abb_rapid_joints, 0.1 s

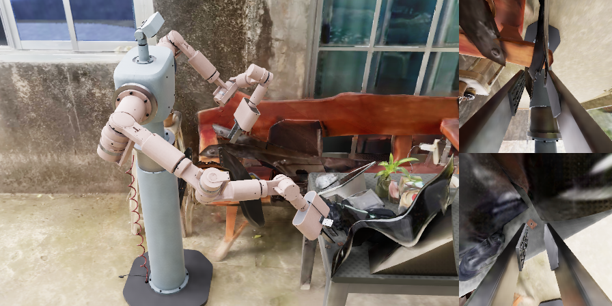R joints -27 70 26 -46 44 47 58, 750 -334 46, 64 3 -77, -37 -86 -34, 22. L joints -133 -91 136 -92 -69 122 -95, 320 173 132, -47 -18 -87, 36 -93 0, 30. Camera 504 -1619 1283, -9 82 -56, 99 11 0
T_ROB_R: MoveAbsJ [-26.5,70.2,26.4,-45.8,44.4,47.1,58.4], vmax, fine, tool0;
T_ROB_R: g_MoveTo 22.2;
T_ROB_L: MoveAbsJ [-132.9,-90.8,135.8,-91.9,-69.1,122.1,-95.5], vmax, fine, tool0;
T_ROB_L: g_MoveTo 30.1;

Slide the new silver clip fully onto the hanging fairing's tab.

T_ROB_R: MoveAbsJ [-25.2,71.6,25.2,-44.3,44.0,49.1,55.1], vmax, fine, tool0;
T_ROB_R: g_MoveTo 27.2;
T_ROB_L: MoveAbsJ [-132.4,-90.8,135.9,-92.3,-69.1,121.9,-95.4], vmax, fine, tool0;
T_ROB_L: g_MoveTo 30.4;
